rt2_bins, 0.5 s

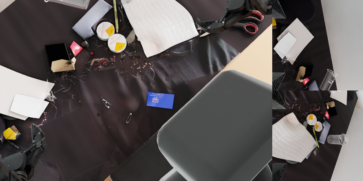R 347 -287 204, 57 47 -67, 64 -77 0, 108. L 366 327 204, 76 -22 -60, -25 -97 4, 108. Camera 138 91 1028, 14 -11 -98, -60 -80 0

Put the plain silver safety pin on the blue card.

0 111 173 118 122 135 172 3 128 128 128 128 128 128 0
